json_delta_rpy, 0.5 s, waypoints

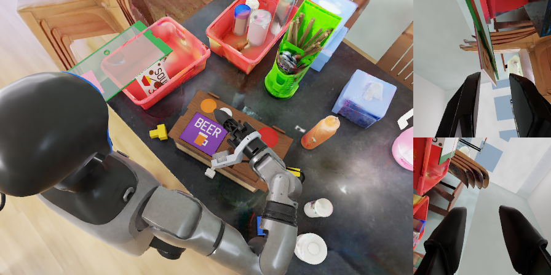R 245 -112 251, 42 90 -11, -31 26 91, 30. L 114 320 89, 99 14 0, -4 28 -96, 25. Camera -4 -202 809, 31 15 -94, 43 -90 -1

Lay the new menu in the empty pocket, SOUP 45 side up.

{"right": {"position": {"x": -0.1, "y": 0.0, "z": -0.1}, "grip": 0.37}, "left": {"position": {"x": 15.0, "y": -22.7, "z": 10.4}, "rotation": {"roll": -14.8, "pitch": -1.8, "yaw": 33.1}}}
